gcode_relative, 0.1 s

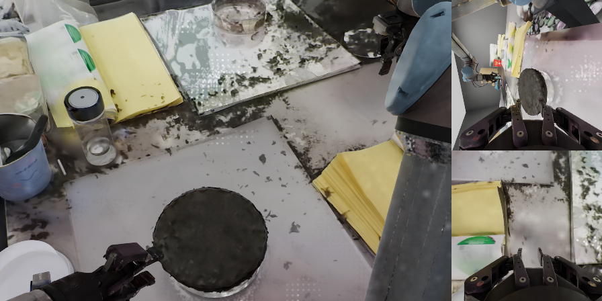R 659 -648 136, 0 0 -100, 100 0 0, 40. L 398 10 152, 36 -78 -50, -21 46 -86, 44. Camera 80 16 752, 62 -26 -74, -38 -92 0

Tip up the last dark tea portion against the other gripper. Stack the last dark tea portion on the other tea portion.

T1 G91 G1 X0.0 Y0.0 Z9.7 A0.1 B0.1 C0.0 S76.9
T2 G91 G1 X-2.2 Y5.9 Z7.4 A0.0 B0.0 C0.0 S78.1
